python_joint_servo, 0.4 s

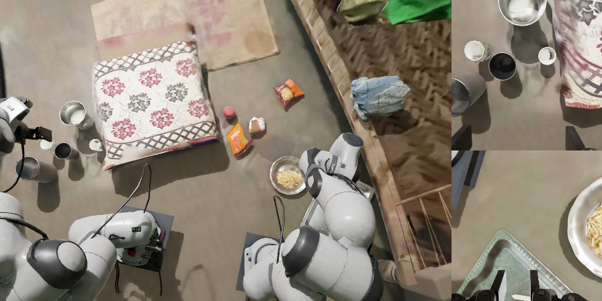R joints 46 -3 -67 -148 -13 122 -121, 291 -413 200, -43 2 -90, 85 34 -40, 25. L joints 18 -28 33 -136 16 111 23, 239 624 410, -1 -1 -100, 31 -95 0, 88. Camera 126 -71 1461, 20 4 -98, 21 -98 0
right.servo_j([0.808, -0.059, -1.167, -2.586, -0.220, 2.128, -2.120])
right.gripper.move(0.025)
left.servo_j([0.311, -0.489, 0.584, -2.380, 0.286, 1.940, 0.403])
left.gripper.move(0.088)

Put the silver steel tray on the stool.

right.servo_j([0.881, 0.246, -1.122, -2.675, -0.177, 2.408, -2.402])
right.gripper.move(0.026)
